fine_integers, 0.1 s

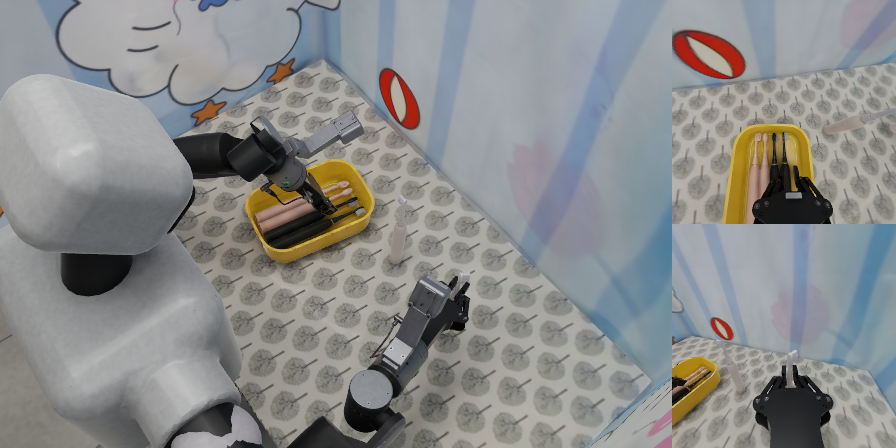R 441 -162 194, 94 26 -21, 27 -96 0, 11. L 409 148 86, 44 -13 -89, -19 -98 5, 17. Camera 12 -403 1118, 32 42 -85, 80 -60 0
44144,-16241,19385,-23007,-3110,-18554,1082,40946,14759,8608,29519,-2605,7016,1683

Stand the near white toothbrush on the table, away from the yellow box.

46157,-18603,19142,-23350,-2436,-18835,0,40947,14757,8611,29510,-2612,7020,1600
